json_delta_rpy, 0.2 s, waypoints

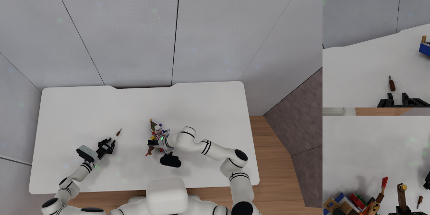R 316 64 132, 12 46 -88, 12 87 48, 8. L 365 281 27, 73 -47 -50, -54 -84 0, 21. Camera 68 22 1350, 34 -1 -94, -3 -100 0

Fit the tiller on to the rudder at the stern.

{"right": {"position": {"x": -0.4, "y": -0.6, "z": 0.9}, "rotation": {"roll": -0.3, "pitch": 0.1, "yaw": -0.4}, "grip": 0.00}, "left": {"position": {"x": 11.7, "y": -8.4, "z": 0.0}, "rotation": {"roll": 0.2, "pitch": 0.2, "yaw": 0.3}, "grip": 0.33}}
